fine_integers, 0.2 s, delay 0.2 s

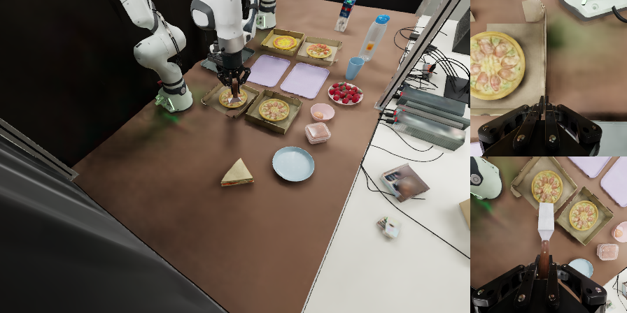R 415 -542 283, 6 -5 -100, 75 66 1, 23. L 117 -242 30, -2 -20 -98, -100 8 0, 7. Camera 847 -1127 867, -35 43 -83, 83 55 -7
41456,-54191,28302,12649,27962,-391,2266,11673,-24218,2965,20267,-21873,2044,696

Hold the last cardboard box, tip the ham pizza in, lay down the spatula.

41264,-54207,28327,12648,27926,-390,42,11823,-24235,3660,20267,-21878,2034,684
